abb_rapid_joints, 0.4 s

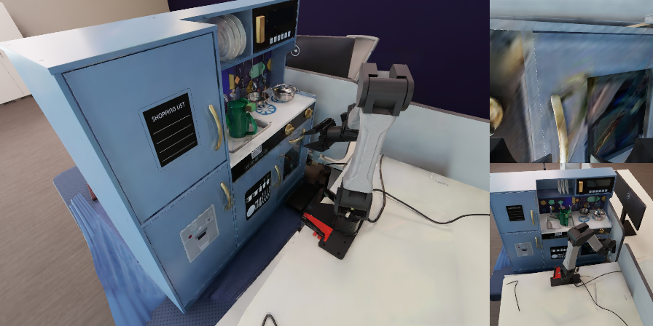R joints -68 102 41 14 -53 50, 266 -242 54, 89 -7 -44, -44 6 -90, 44. Camera -58 464 599, 51 -56 -65, -77 -64 -6
MoveAbsJ [-68.0,102.3,40.5,14.2,-53.3,50.0], vmax, fine, tool0;
g_MoveTo 44.4;

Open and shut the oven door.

MoveAbsJ [-66.6,102.7,40.8,15.5,-52.1,51.5], vmax, fine, tool0;
g_MoveTo 39.3;
